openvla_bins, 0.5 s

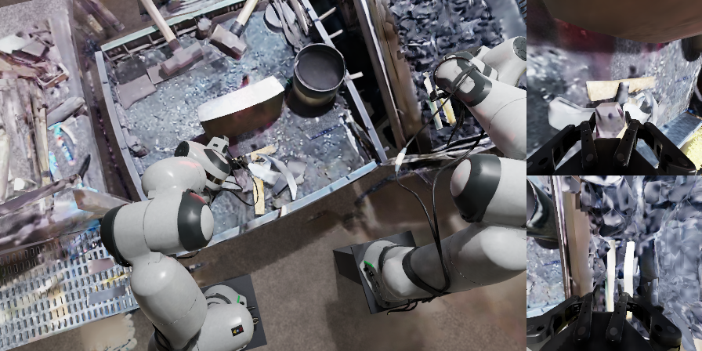R 612 -273 1092, -3 7 100, 97 -25 5, 41. L -94 -20 1278, 45 15 88, 83 -42 -36, 63. Camera 1304, 0 -18 -98

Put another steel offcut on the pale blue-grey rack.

128 128 128 128 128 128 117 129 120 94 134 108 134 64
